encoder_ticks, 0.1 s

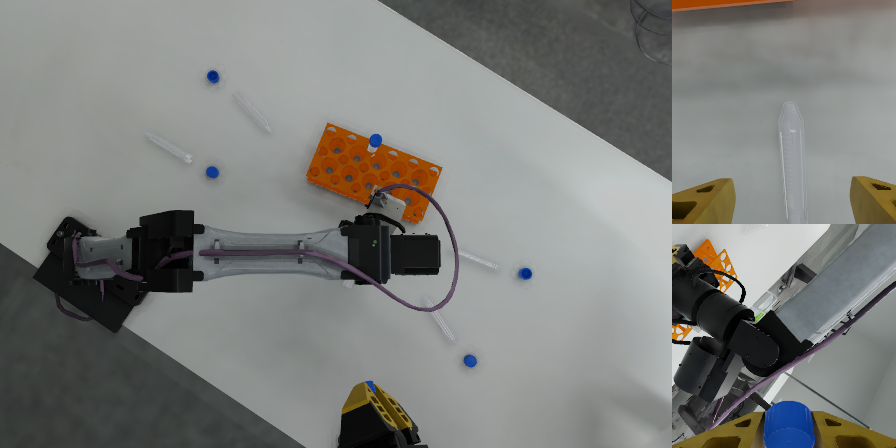R joints 65 37 70 -59 13 -110, 117 -154 361, 58 70 -42, -9 57 81, 20. L joints -57 135 119 -72 -6 -65, 271 -68 57, 10 3 -99, 15 -99 -1, 52. Camera 211 -50 971, 8 5 -100, 55 -84 0
2783,2466,2845,1377,2195,797,20,1404,3583,3397,1230,1981,1309,52

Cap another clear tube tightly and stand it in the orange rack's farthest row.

2781,2473,2843,1409,2194,798,8,1404,3589,3409,1220,1981,1309,52
